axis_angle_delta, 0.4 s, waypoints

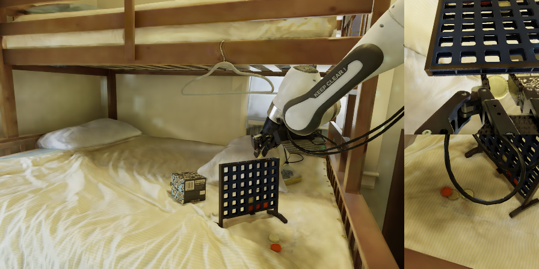R 676 -176 337, 49 -21 -85, 37 93 -1, 30. Camera 189 596 572, 71 -68 -19, -69 -72 4

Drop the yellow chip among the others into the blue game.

position: 0.0 0.0 -1.2; rotation: 0.29 -0.95 -0.14 0.2; gripper: 0.0
